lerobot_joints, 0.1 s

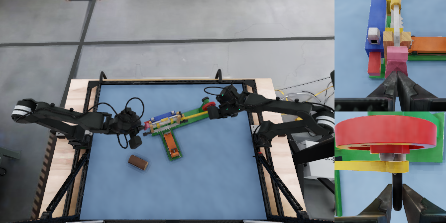R joints -33 66 31 -25 -13 45, 111 -215 82, 8 55 -83, 29 -81 -51, 10. L joints -4 70 38 -17 -17 -17, 29 137 135, 25 -67 -70, -94 -35 -1, 0. Camera -301 10 1031, 42 1 -91, 0 -100 -1
{"right_j1.pos": -33.4, "right_j2.pos": 66.3, "right_j3.pos": 31.3, "right_j4.pos": -24.6, "right_j5.pos": -13.0, "right_j6.pos": 45.2, "right_grip.pos": 12, "left_j1.pos": -3.8, "left_j2.pos": 69.6, "left_j3.pos": 37.9, "left_j4.pos": -16.7, "left_j5.pos": -17.5, "left_j6.pos": -16.9, "left_grip.pos": 0}

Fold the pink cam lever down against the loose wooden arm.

{"right_j1.pos": -33.4, "right_j2.pos": 66.3, "right_j3.pos": 31.3, "right_j4.pos": -24.6, "right_j5.pos": -13.0, "right_j6.pos": 45.2, "right_grip.pos": 4, "left_j1.pos": -3.1, "left_j2.pos": 71.9, "left_j3.pos": 37.8, "left_j4.pos": -14.4, "left_j5.pos": -17.0, "left_j6.pos": -16.4, "left_grip.pos": 0}
